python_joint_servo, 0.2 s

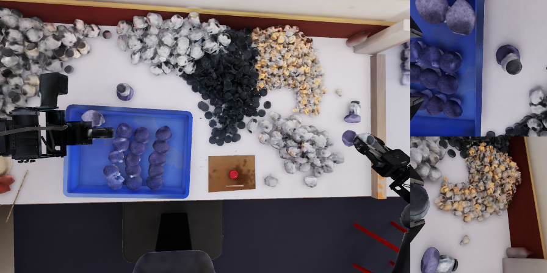R joints 37 -44 -43 -94 -32 41 51, 295 -581 173, 64 31 -70, 17 -95 -26, 41. L joints -44 68 -69 -110 141 45 48, 316 200 170, 0 -35 -94, 1 -94 35, 71. Camera 322 -5 854, -2 -12 -99, 0 -99 12
right.servo_j([0.640, -0.766, -0.744, -1.635, -0.566, 0.719, 0.895])
right.gripper.move(0.041)
left.servo_j([-0.767, 1.181, -1.199, -1.919, 2.457, 0.782, 0.831])
left.gripper.move(0.071)

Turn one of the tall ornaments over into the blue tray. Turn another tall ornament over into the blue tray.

right.servo_j([0.633, -0.752, -0.743, -1.691, -0.628, 0.815, 0.892])
right.gripper.move(0.030)
left.servo_j([-0.754, 1.186, -1.185, -1.931, 2.482, 0.761, 0.768])
